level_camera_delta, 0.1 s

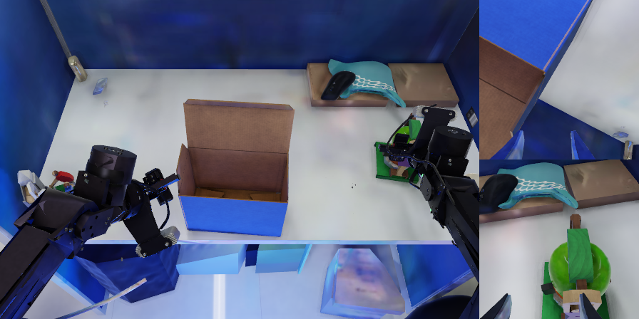R 386 672 522, 12 48 87, 99 2 -15, 44. L -155 620 357, 26 76 59, -87 45 -20, 31. Camera 854, 0 82 57, 100 0 0

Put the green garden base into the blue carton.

R509502507499499500501 L498487507504493489501
